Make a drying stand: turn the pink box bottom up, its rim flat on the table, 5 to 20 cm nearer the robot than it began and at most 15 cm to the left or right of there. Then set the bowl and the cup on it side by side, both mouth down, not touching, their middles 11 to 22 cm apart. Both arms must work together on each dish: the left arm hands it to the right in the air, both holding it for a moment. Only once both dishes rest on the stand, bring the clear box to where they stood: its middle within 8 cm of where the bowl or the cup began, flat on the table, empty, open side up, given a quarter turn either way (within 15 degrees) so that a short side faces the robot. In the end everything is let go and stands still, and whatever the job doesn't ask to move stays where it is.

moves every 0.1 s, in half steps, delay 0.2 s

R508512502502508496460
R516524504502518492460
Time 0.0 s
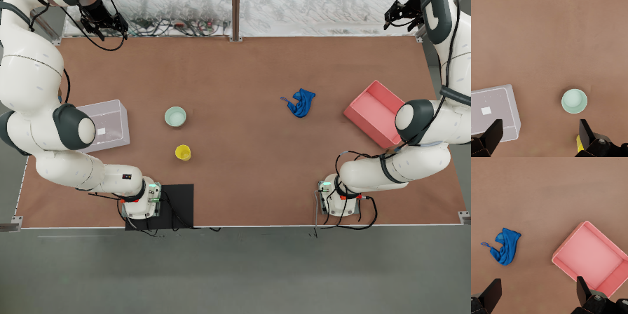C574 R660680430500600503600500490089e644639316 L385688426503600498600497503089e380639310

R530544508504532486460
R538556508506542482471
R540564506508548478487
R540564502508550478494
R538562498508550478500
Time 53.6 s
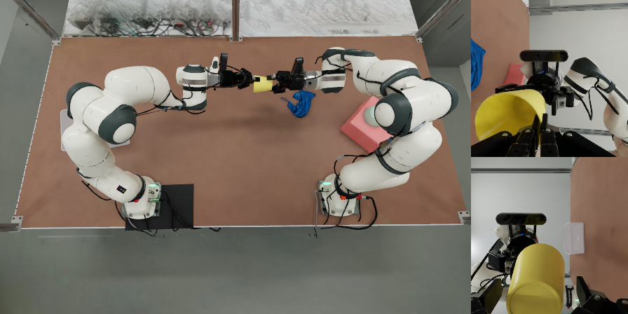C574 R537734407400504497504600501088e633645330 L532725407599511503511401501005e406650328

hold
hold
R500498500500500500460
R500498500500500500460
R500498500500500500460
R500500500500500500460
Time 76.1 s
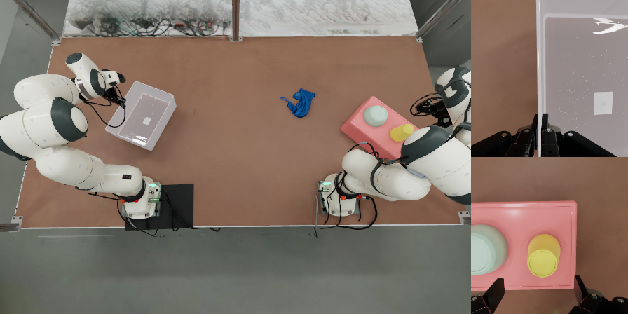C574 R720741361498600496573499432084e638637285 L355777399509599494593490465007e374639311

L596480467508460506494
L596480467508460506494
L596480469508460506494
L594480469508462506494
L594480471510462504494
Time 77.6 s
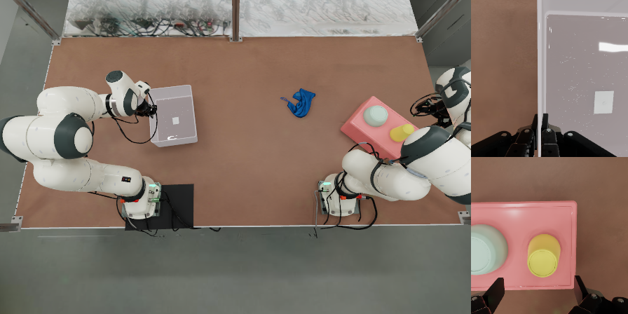C574 R720741361498600496573499432084e638637285 L390786389507600499599494516007e380638305

L512508506506500500528
L512506506506500500528
L514506506506500500528
L512506504506502500517
L510508500504502500505
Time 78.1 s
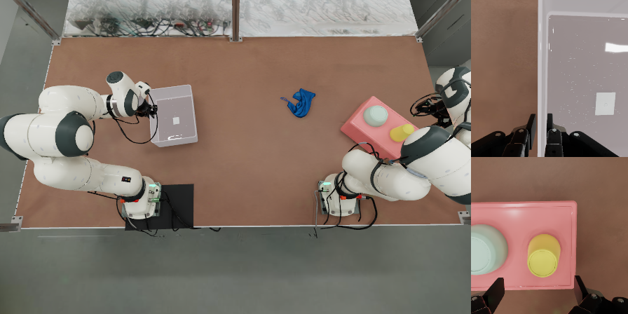C574 R720741361498600496573499432084e638637285 L390787389507600499598494517023e380638306

L506506496
L502504496
hold
hold
hold
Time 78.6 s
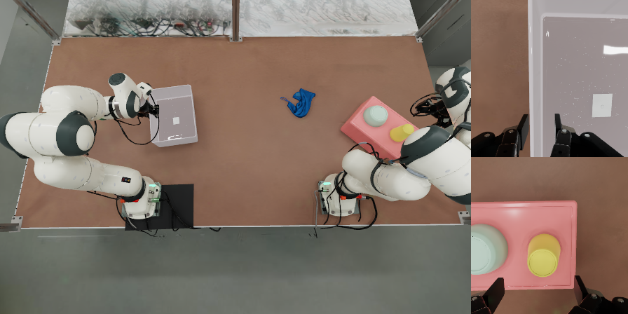C574 R720741361498600496573499432084e638637285 L391788390507600501599493516034e380638306

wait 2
L498472500
L498446500
L498402500
L498364498
L496340496
L490332492
L482374488500498506500
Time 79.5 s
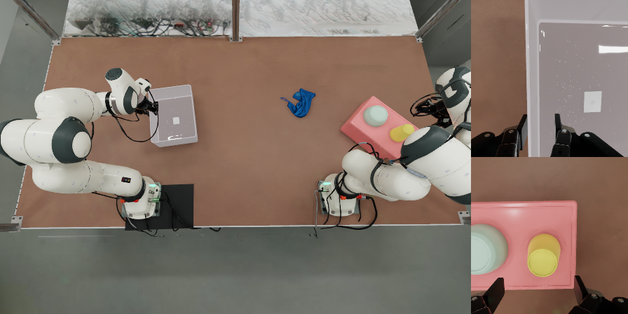C574 R720741361498600496573499432084e638637285 L393779391509600501598491515034e380638300

L476422486500498508500
L474464486498498508500
L474486488498498510500
L474494490496498510500
L474492490496498510500
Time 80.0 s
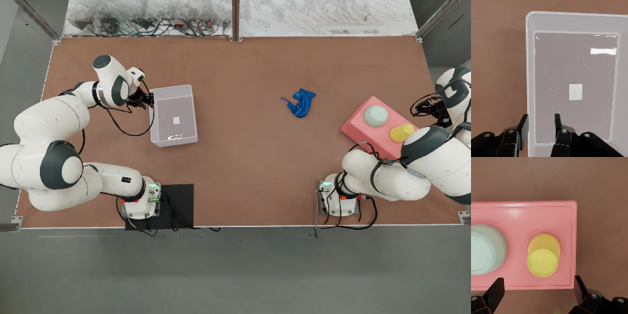C574 R720741361498600496573499432084e638637285 L394761391511599503598489515034e377637285

L480492492498498508500
L488490496
L494488500
L498488500
L500492500
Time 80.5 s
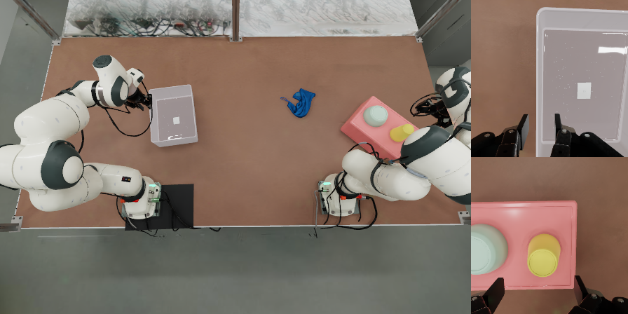C574 R720741361498600496573499432084e638637285 L391762390506600501598494516034e378637285

L500496500
hold
hold
hold
hold
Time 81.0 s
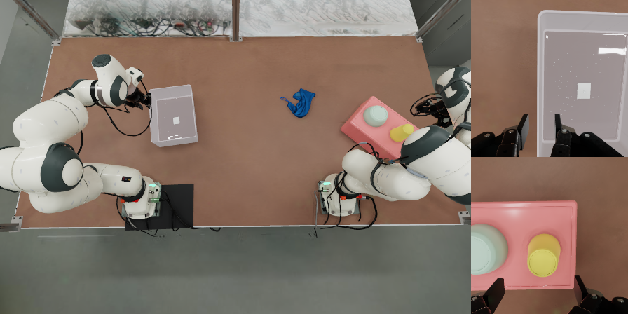C574 R720741361498600496573499432084e638637285 L391760390506600502598494516034e378637283

hold
hold
hold
hold
hold
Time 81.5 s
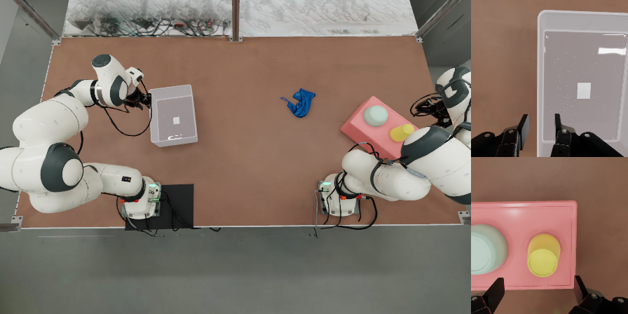C574 R720741361498600496573499432084e638637285 L391760390506600502598494516034e378637283

hold
hold
hold
hold
hold
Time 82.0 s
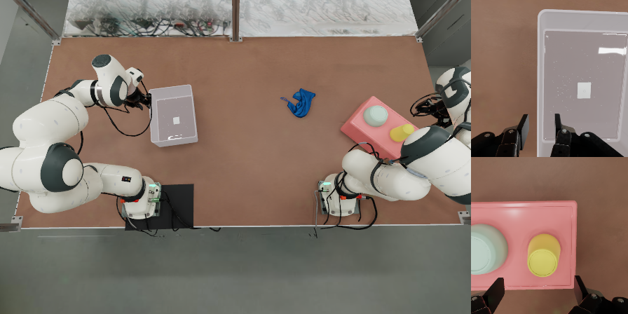C574 R720741361498600496573499432084e638637285 L391760390506600501598494516034e378637283

done
